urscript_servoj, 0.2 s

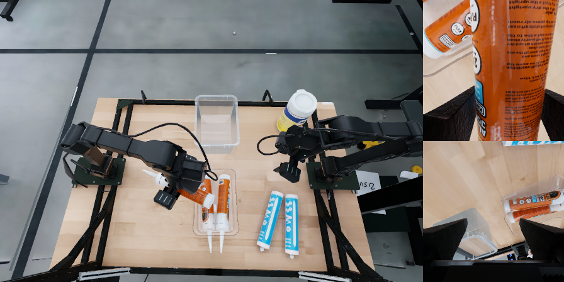R joints 3 65 68 -69 1 25, -4 -217 219, -1 41 -91, -92 36 17, 79. L joints -11 101 91 -74 8 13, -96 127 167, -18 -7 -98, -89 43 14, 46. Camera -243 14 920, 40 1 -92, 2 -100 0
servoj([0.0442, 1.1282, 1.1823, -1.2042, 0.0209, 0.4331]) # right
rq_move(3) # right
servoj([-0.1923, 1.7645, 1.5919, -1.2922, 0.1451, 0.2185]) # left
rq_move(107) # left

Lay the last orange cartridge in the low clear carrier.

rq_move(0) # right
servoj([-0.2502, 1.9089, 1.8104, -1.3274, 0.1482, 0.4903]) # left
rq_move(174) # left
